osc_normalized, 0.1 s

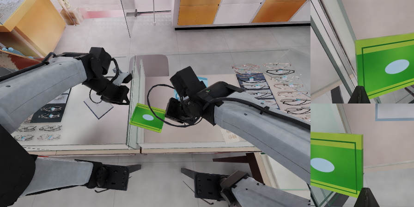R 235 -31 75, 14 32 -94, -18 -92 -35, 0. L 284 161 75, 3 -36 -93, -24 -91 34, 0. Camera 67 3 541, 42 7 -90, 8 -100 -4

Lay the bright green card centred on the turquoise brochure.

[-0.001, 0.007, -0.068, -0.006, 0.008, 0.019, 1.00, 0.003, 0.003, -0.058, 0.001, 0.017, 0.011, 1.00]
